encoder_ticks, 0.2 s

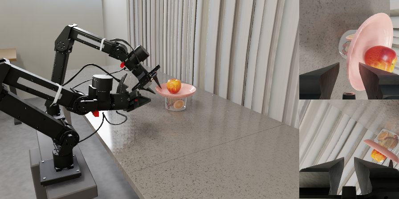R joints 7 44 12 25 2 -32, 308 -216 136, 98 9 -15, -16 84 -53, 18. L joints -29 109 85 -25 -1 86, 460 17 93, 62 -28 -73, 67 -28 68, 37. Camera -31 -1004 457, 38 86 -34, 91 -41 0
2125,2545,2181,2328,2068,1688,18,1715,3284,3020,1767,2035,3025,37

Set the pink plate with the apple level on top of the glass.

2125,2545,2181,2328,2068,1688,17,1714,3245,3007,1740,2035,3024,38
